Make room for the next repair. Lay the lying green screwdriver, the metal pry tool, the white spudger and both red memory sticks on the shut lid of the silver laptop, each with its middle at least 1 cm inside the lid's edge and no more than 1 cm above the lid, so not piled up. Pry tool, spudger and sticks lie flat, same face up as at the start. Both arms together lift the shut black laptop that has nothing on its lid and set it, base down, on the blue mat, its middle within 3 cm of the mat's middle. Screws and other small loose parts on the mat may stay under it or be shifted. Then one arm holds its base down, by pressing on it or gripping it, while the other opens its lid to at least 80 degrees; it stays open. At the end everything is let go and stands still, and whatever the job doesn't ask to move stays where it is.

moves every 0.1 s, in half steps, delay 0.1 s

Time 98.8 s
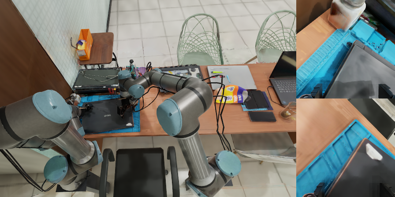C558 R463766379498593465430473434088 L391765385502590544574469560088

R518498500 L484498498
R518478502 L484486498
R516458504 L488472499
R517436514496510501500 L505444497500498498500
R519420525490520500500 L517420496
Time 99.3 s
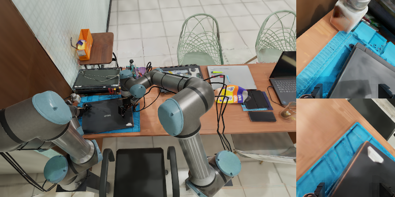C558 R464764379497593464430472434087 L390764385502590545574468559087

R520424538475546502460 L559412487508490492460
R520432546463568501460 L598412478511484486460
R524446555452586503460 L635422468517478479460
R524456563446598504490 L662434460520474476490
R527466568442604503460 L677440456521472474462
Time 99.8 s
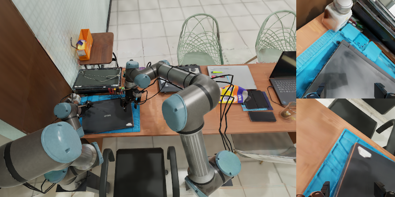C558 R467754384486588454417464458066 L399752383504587548569462562070

R528472572440606502460 L683444455522470474476
R527476576440608502460 L687450450523470473490
R527480576440608502460 L689456446523468473492
R521486575440606502463 L686474435529462466500
R515490574440606502478 L682490426534456461500
